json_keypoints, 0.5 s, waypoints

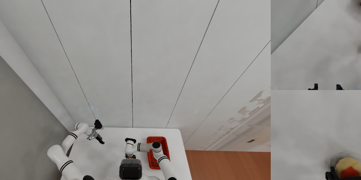R 265 17 30, 1 0 -100, -17 -98 0, 61. L 370 279 184, 5 -21 -98, -82 -57 9, 45. Camera -59 -17 1320, 69 -1 -73, -1 -100 1
{"right": {"points": [264.3, 17.4, 150.5, 271.9, 57.2, 30.4, 257.8, -22.9, 30.5]}, "left": {"points": [364.5, 304.7, 301.0, 343.9, 260.5, 186.7, 396.6, 297.4, 181.2]}}

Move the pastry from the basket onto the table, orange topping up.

{"right": {"points": [264.8, 17.2, 168.0, 272.4, 57.3, 47.9, 258.0, -23.4, 48.0]}, "left": {"points": [364.6, 304.8, 301.1, 343.9, 260.5, 186.8, 397.0, 297.6, 181.3]}}
